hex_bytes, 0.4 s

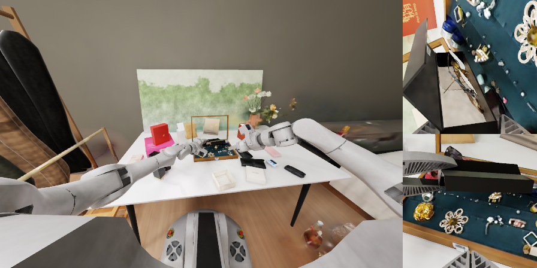R 187 402 607, -35 64 68, 89 1 45, 0. L 33 480 790, 46 34 82, -40 90 -15, 52. Base. Camera 579, 0 44 90, 100 0 0

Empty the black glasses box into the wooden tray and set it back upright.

800800800800800800FFF83C7C57EB8DF78FA6E989800800800
